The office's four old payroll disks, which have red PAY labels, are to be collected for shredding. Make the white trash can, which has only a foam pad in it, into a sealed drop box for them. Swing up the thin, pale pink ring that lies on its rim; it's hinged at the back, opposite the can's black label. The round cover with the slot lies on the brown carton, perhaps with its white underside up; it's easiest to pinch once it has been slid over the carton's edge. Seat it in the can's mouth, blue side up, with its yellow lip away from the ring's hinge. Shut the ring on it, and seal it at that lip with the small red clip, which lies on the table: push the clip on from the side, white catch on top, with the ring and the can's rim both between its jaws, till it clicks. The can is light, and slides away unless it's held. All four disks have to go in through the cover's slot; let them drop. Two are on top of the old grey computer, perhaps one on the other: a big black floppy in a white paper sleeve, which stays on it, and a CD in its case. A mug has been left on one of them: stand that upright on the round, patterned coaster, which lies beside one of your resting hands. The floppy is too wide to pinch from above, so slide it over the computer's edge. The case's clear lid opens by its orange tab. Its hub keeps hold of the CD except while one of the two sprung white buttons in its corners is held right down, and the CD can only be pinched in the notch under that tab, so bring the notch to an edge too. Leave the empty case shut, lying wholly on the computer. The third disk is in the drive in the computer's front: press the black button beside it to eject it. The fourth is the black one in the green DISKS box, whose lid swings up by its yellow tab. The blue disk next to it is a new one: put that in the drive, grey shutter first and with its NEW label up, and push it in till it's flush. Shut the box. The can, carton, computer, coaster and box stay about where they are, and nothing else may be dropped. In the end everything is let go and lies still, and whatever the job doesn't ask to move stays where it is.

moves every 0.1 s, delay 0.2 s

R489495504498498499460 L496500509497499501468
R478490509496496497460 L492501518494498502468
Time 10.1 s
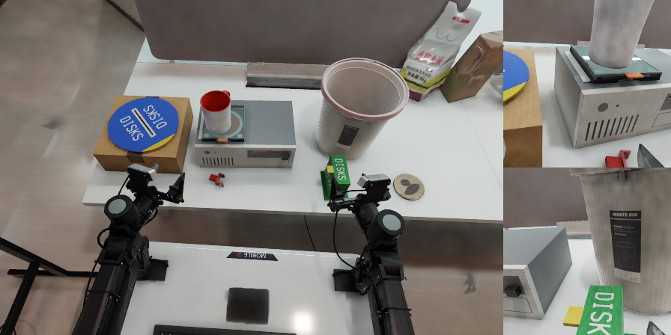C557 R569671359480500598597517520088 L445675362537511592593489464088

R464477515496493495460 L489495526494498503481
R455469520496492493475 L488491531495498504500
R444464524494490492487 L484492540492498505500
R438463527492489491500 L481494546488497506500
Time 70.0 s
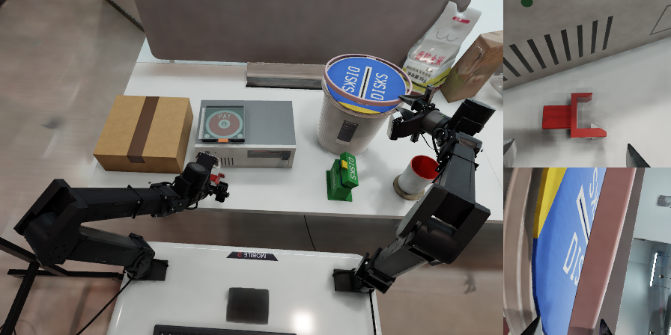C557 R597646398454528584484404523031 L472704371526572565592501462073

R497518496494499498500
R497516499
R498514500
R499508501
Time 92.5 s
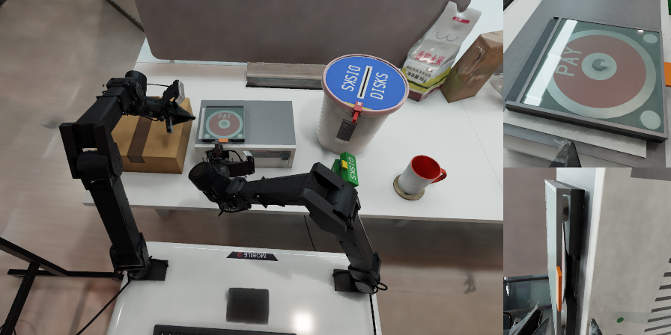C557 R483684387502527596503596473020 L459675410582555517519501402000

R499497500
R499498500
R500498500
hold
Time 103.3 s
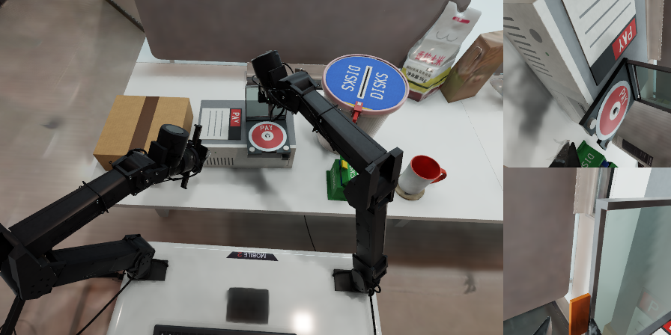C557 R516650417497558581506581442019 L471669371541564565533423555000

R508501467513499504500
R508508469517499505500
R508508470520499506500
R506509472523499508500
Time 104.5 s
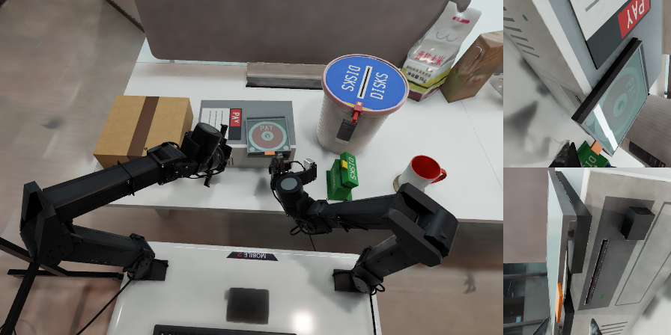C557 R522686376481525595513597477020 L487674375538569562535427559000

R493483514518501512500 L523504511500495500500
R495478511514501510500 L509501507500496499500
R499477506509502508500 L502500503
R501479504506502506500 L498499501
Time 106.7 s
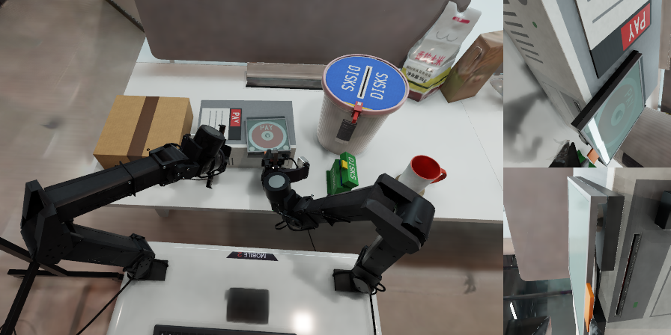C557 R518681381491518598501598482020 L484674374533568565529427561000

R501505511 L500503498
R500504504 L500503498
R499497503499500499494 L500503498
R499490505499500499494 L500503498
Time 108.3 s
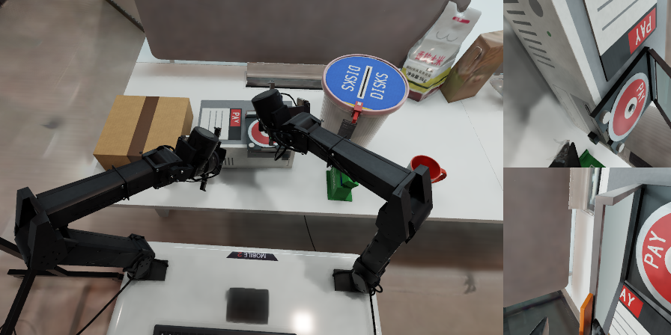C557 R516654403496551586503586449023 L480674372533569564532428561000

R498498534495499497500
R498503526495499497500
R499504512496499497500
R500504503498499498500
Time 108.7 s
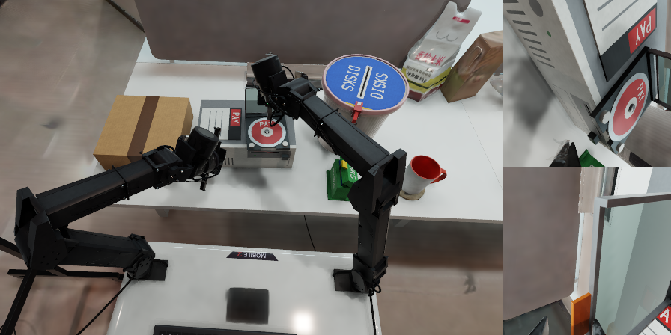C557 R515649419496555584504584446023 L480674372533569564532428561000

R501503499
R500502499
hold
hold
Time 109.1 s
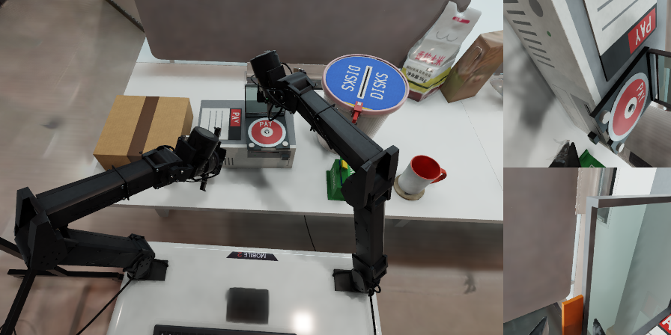C557 R515651421497556583505583444023 L480674372533569564532428561000

hold
R502504487
R503508474502500500500
R503513463504501501491
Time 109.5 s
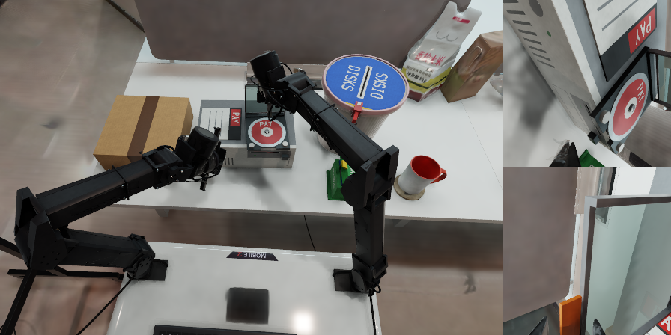C557 R516651420497557582506582443023 L480674372533569564532428561000

R503519459505501501491
R503525462504501501494
R504526467505502502500
R504523476505502502500
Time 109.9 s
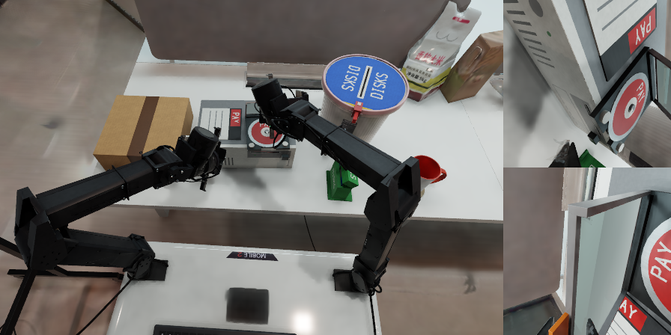C557 R517658405496555584507584446015 L480674372533569564532428561000

R503520482505502502500
R501512490504502502485
R501507495504502502485
R501501499503502502500
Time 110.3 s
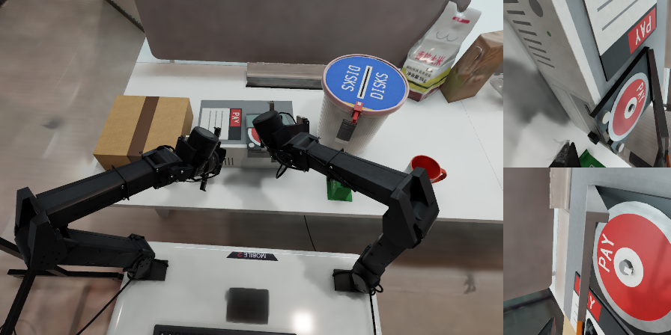C557 R517669395496551586507586449010 L480674372533569564532428561000

hold
R501499495
R502499491
R502499489
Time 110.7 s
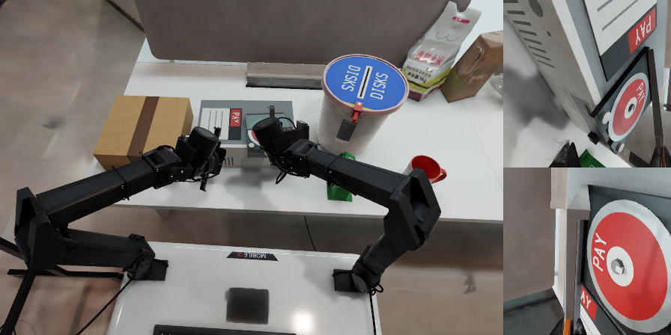C557 R517670394496549587505587451004 L480674372533569564532428561000

R502498489
R502498493
R502498498
R502498500
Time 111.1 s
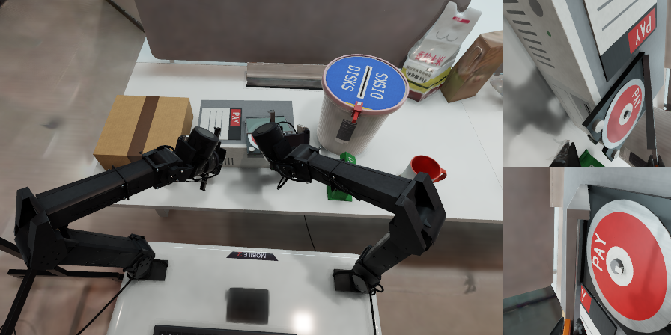C557 R517670390495549587506587451004 L480674372533569564532428561000

R502498500
R502498500
R502498500
R502498501
R502498501
R502498501
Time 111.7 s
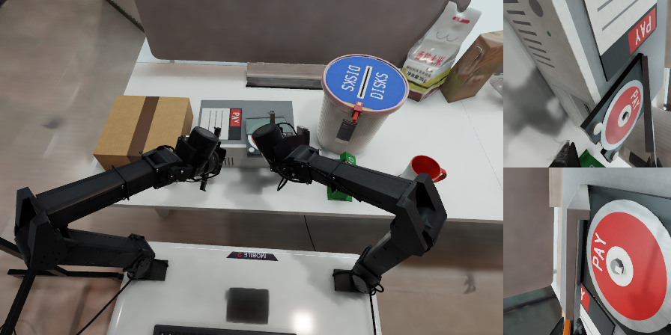C557 R517670390496549587505587451004 L480674372533569564532428561000

R502498501
hold
hold
hold
hold
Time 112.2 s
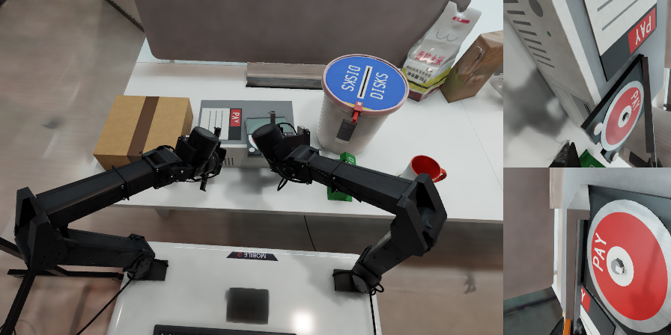C557 R518670390496549587505587451004 L480674372533569564532428561000

R500495503500500500514
R500490505499500500512
R499488507498499499513
R499493506497499498506
R497490513495498498500
R496484520494497498500
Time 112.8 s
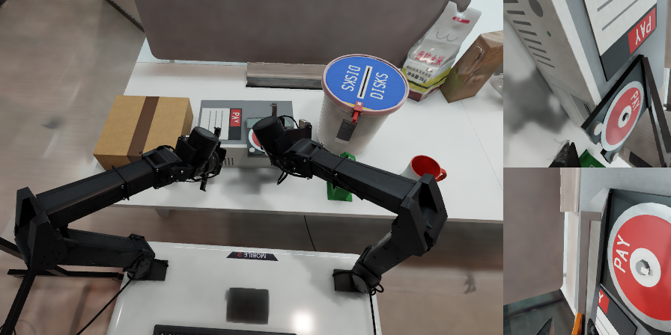C557 R518664392498547588503588453018 L480674372533569564532428561000

R494480531493497498500
R493481537493496498500
R492489540492496498500
R492496540492496498500
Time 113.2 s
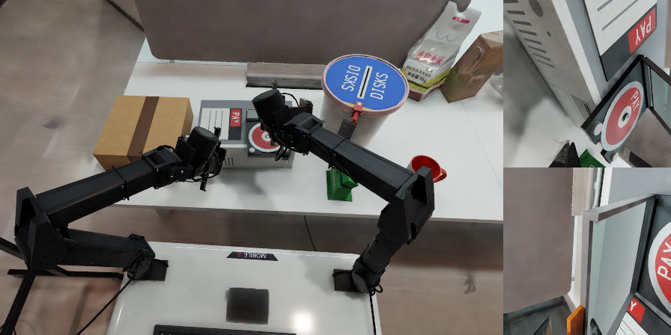C557 R518653403499549587502587451020 L480674372533569564532428561000

R492505531492496497500
R493509522493496498500
R494510509494496498500
R494511501495496499500
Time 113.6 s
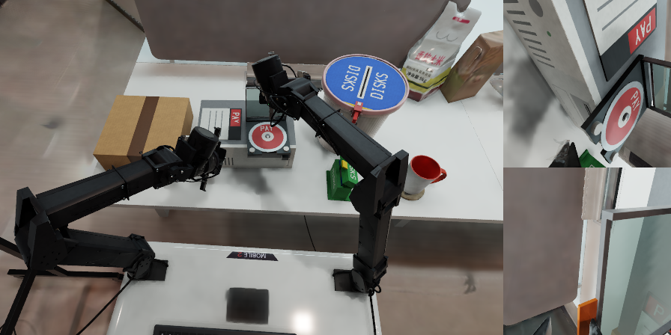C557 R517648418500553585503585447020 L480674372533569564532428561000

R495510498496496499500
R494510498497496500500
R495510499497496500500
R495509499497496500500
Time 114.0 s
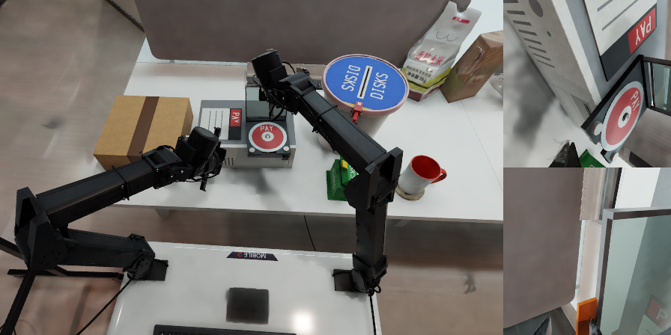C557 R517648420500554584504584446020 L480674372533569564532428561000

R497505499498498500500
R498504499
R499504499
R499502500
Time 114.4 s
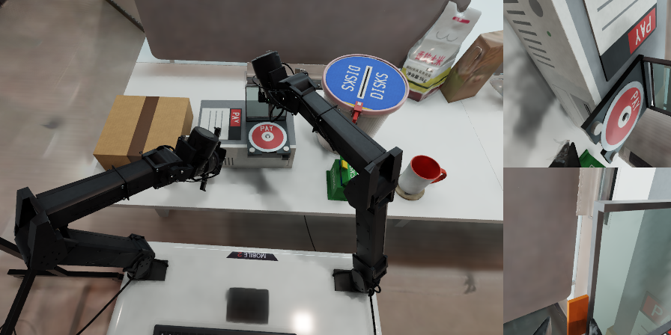C557 R516650419497556583505583444020 L480674372533569564532428561000

hold
hold
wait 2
R498490494500500500516
R496480489499500500516
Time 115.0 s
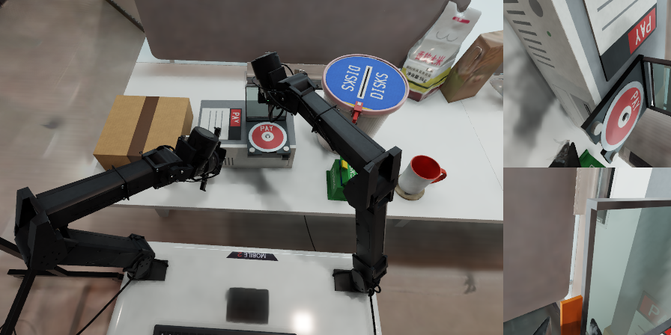C557 R516651419497557582505582444020 L480674372533569564532428561000

R497478479501500500509
R499484471503500499500
R504497463507499500500
R508503460511498501500
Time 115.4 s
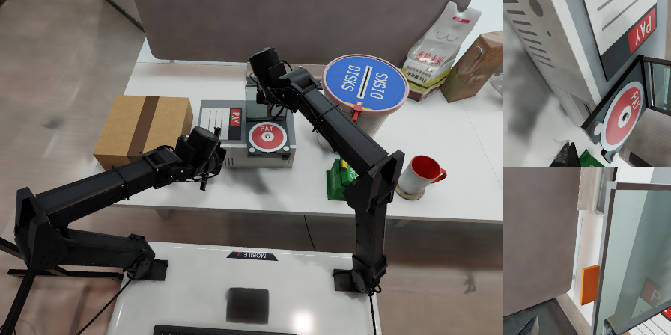C557 R514645414496557582506582444035 L480674372533569564532428561000

R508510462514497503500
R507515464516497504500
R506525466517497504484
R506530468518497504484
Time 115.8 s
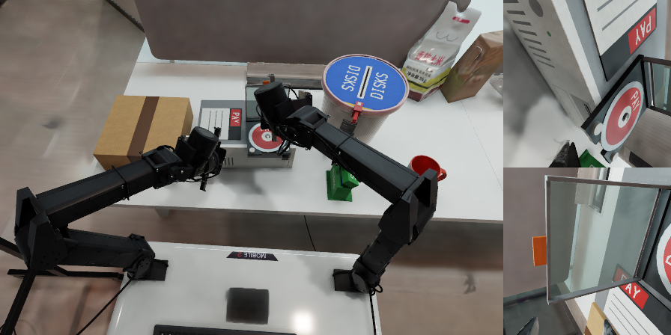C557 R517651398492548587509588453035 L480674372533569564532428561000

R507532469519497505491 L512502504
R507530469519497506500 L524504509
R506526473518498506500 L538504515500500499500
R505524476517498505500 L546503519
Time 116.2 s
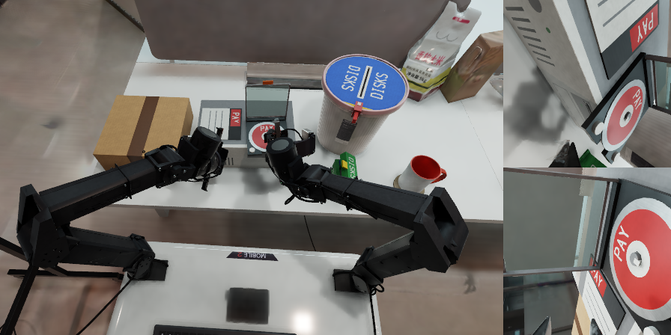C557 R519667384486531594509595470020 L483675372533570563533429562000

R503522488515499505500 L539502516
R501522497513499506500 L529501513
R498517503512499506500 L514498508
R498514506511499506500 L505498504
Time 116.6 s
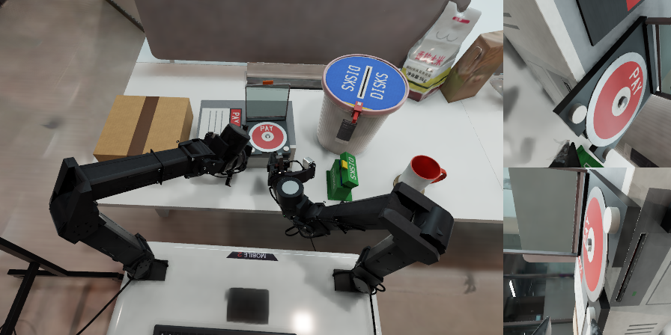C557 R520680377482514597507599488020 L498678377534571562534429562000

R499503504508499504500 L500497502
R500496501504499503500 L500497502
R500494499 L500498502
R501498499 L500498502
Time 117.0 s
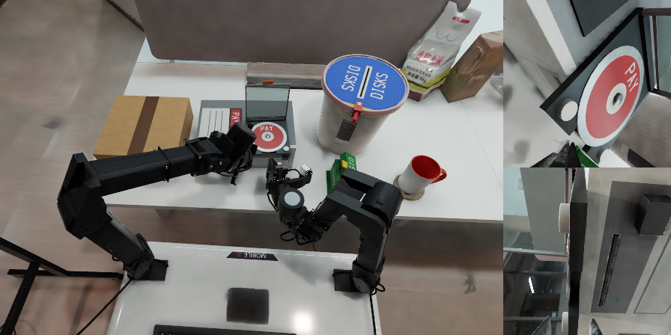C557 R519685379481503598503600497020 L500678378534570562533429562000

L500498502
L501498501
hold
hold
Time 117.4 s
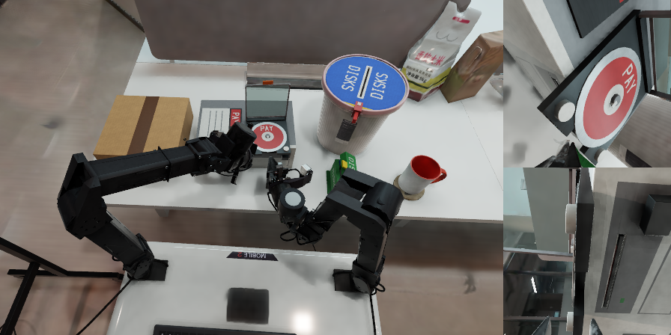C557 R519685379481502598502600498020 L500678379534570563533428562000

hold
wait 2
R499500506 L499507505
R497500511 L499515510
R496501514 L499517511
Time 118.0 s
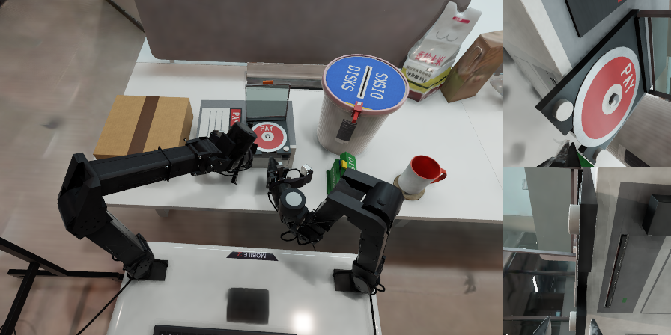C557 R519684379480502598502600499020 L501678379534569564532428562000

R496504513 L500515508
R496504513 L501511506
R495504514 L500510505
R495504514 L500510504
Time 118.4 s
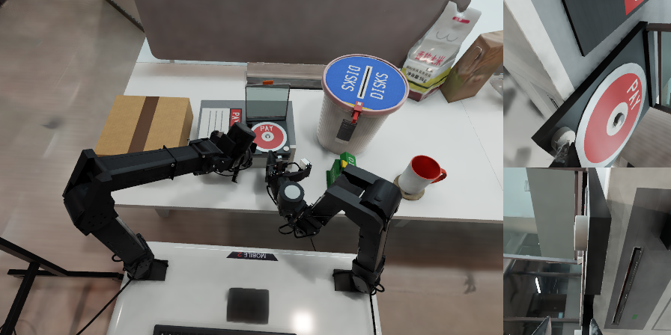C557 R518683384481501598501600499020 L500683383533569564531428562000

R496504513 L500512503
R497504507 L499511500499503501500
R498504503 L499509497498503501500
R499504500 L499508496498502502500
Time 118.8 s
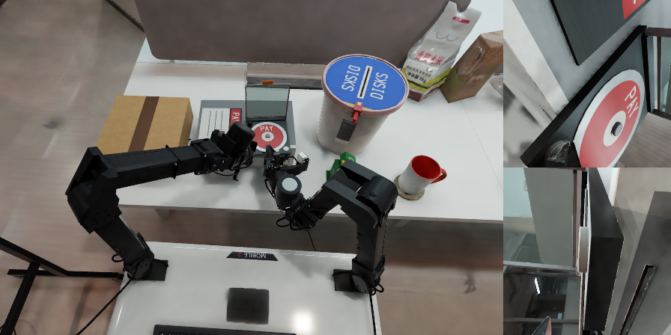C557 R517683389481501598501600499020 L501684386534567565530426560000

R499504500 L499508495497502502500
R499504500 L498507496497502502500
R499503500 L498508496497502502500
R500502500 L499507495497501502500
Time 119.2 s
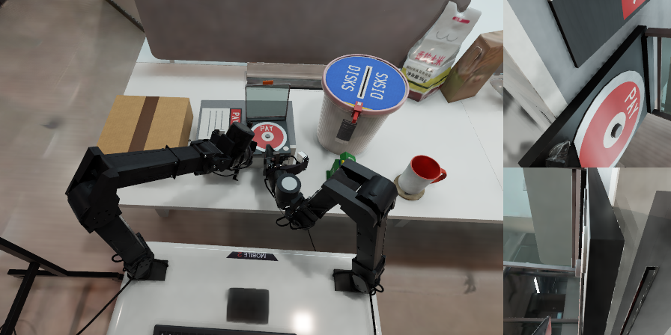C557 R517683389480501598502600499020 L501684386535567566530426560000

L498507495498501502500
L498506496
L498506496
R499501500500500500480 L498506496
R500501500500500500480 L498505497
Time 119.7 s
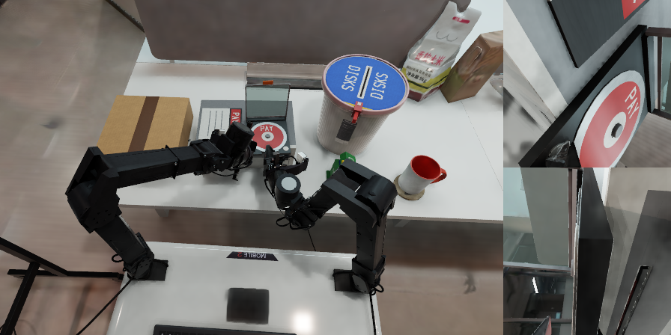C557 R517684389480502598502600498020 L501684386535567565531426560000

R500500500501500500492 L498505497
L498505497
L498505497
L498505497
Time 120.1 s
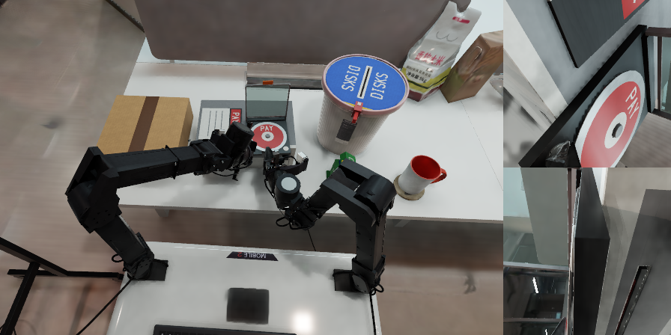C557 R517684389480502598502600499001 L501684386535567565531426560000

R500495500 L498505497
R500490500 L498505497
R500486500 L498505497
R500484500 L498505497
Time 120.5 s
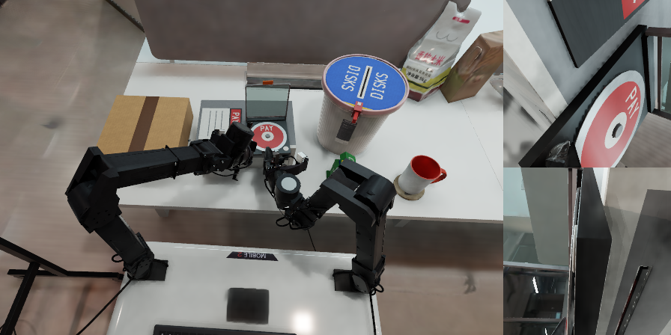C557 R517684389480502598502600499001 L501684386535567565531426560000

R500489501 L498505497
R500495501 L498505497
R499497500 L498505497
R500496500 L498505497
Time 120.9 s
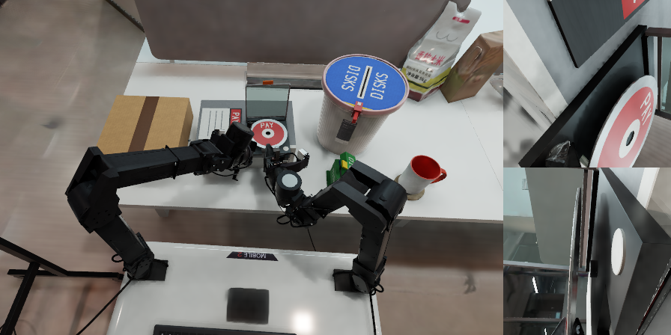C557 R517680389480502598502600498001 L501684386535567565531426560000

R500496500 L498505497
R500496500 L498505497
R500497500 L498505497
R499498500 L498505497
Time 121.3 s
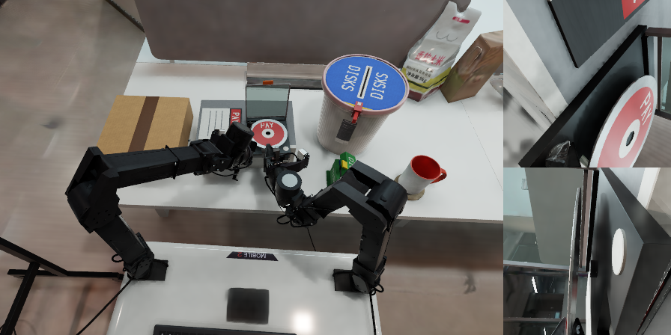C557 R517680389480502598503600498001 L501684386535567565531426560000

L498505497
L498505497
L498505497
L498505497
R504492494501501499499 L499495490
R507485488501501498499 L499486484
R520471486500504491499 L497480490502508504500
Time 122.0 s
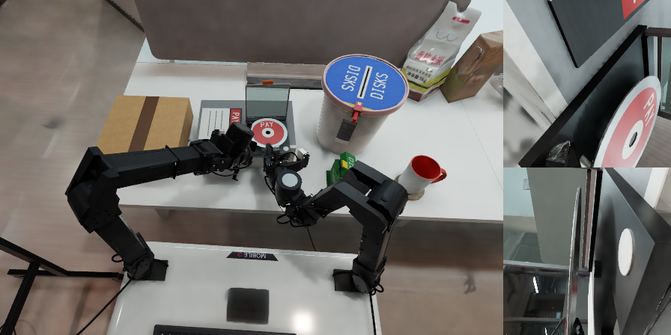C557 R517679389480501598502600499001 L501684386535568565531426560000

R531464488499506483499 L494477503506514506500
R541457492498508476499 L491473521513523509500
R546458496497509472499 L490472532517529511500
R545462504494509467499 L490472537520533511500
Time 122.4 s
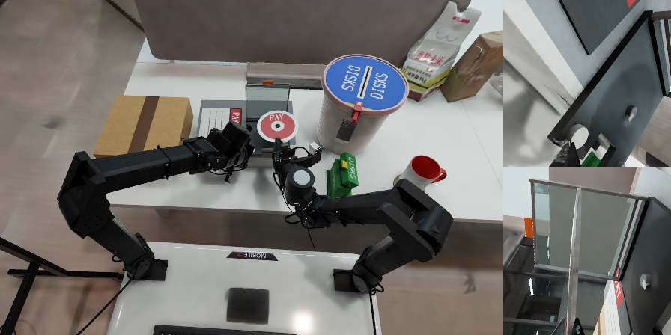C557 R525664384485500599513599502001 L498682382537572559547431556000

R543466510491508463499 L492472537521535511500
R543470517488507460499 L492473537521535512500
R544469521487507459499 L491474536520535513500
R545467523487507459499 L490475534520535514500
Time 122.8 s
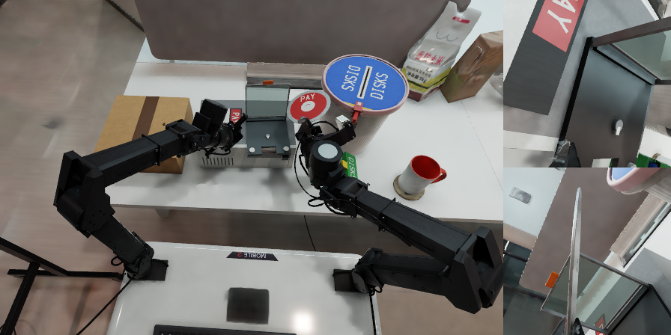C557 R543644386498509600548587493001 L492677395549570553573434520000

R545467524487507459499 L489477533520535514500
R545472527487507460499 L488478533520535514500
R545476530487507461499 L488479532519536514500
R545490538486505465499 L488484531519536514500
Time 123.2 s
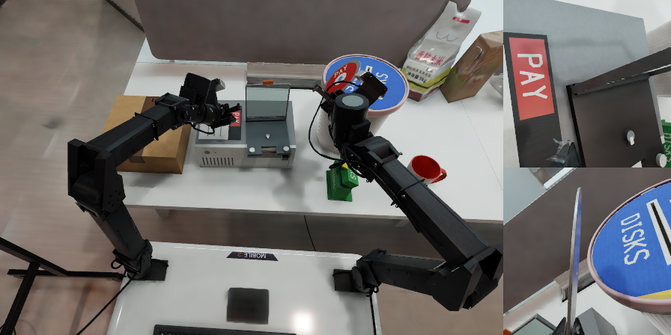C557 R562627395516519597581553476001 L489671407558570542582448475000

R545500546485504469499 L487490529519535514500
R536512540486503477499 L486500530521535511500
R526517531489501483499 L486507532523535507500
R513520516494500491499 L486515532524534505500
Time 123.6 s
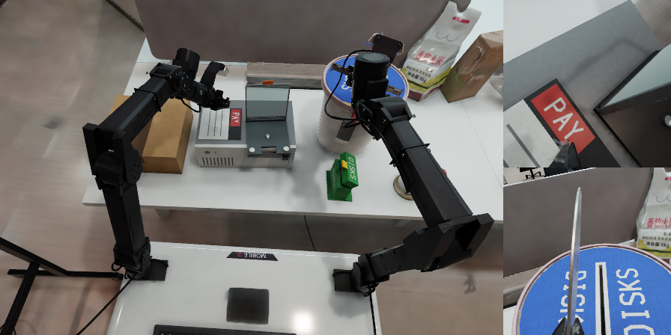C557 R580622410533525591593511464001 L485669418561574528568469433000

R505521507499500497499 L488518531524533504500
R500512502 L492512525520527502500
L496506518516520501500
R501495500 L499496511512511499500
